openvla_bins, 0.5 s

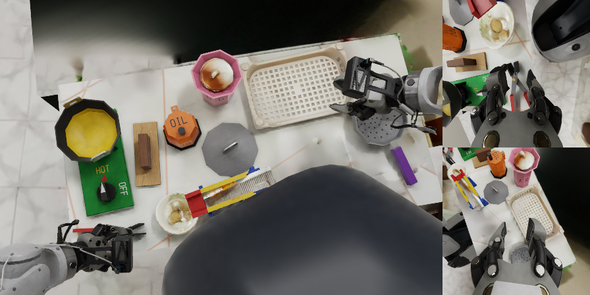R 240 -106 842, -73 -3 69, 24 -95 21, 43. L -218 213 919, 59 -7 81, 2 100 7, 37. Camera 1011, 0 -21 -98

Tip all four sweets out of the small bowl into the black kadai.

128 128 128 128 128 128 93 168 125 128 147 102 144 56
